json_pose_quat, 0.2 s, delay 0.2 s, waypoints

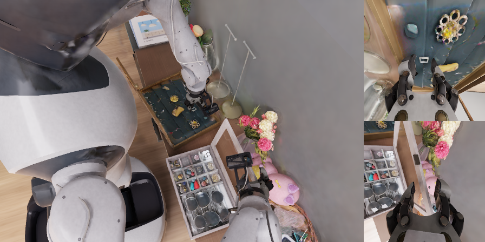R 431 -207 236, 47 60 -64, 87 -23 43, 51. L 391 224 33, 0 0 -100, -96 -28 0, 34. Camera 140 -361 978, 16 48 -86, 95 -31 0
{"right": {"position": [0.431, -0.207, 0.236], "rotation": [0.065, -0.666, -0.615, -0.417], "gripper": 0.051}, "left": {"position": [0.391, 0.224, 0.033], "rotation": [0.001, -0.800, 0.600, -0.002], "gripper": 0.034}}

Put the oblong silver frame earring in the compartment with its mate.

{"right": {"position": [0.431, -0.206, 0.236], "rotation": [0.065, -0.665, -0.617, -0.415], "gripper": 0.050}, "left": {"position": [0.390, 0.222, 0.029], "rotation": [0.002, -0.799, 0.601, -0.002], "gripper": 0.000}}
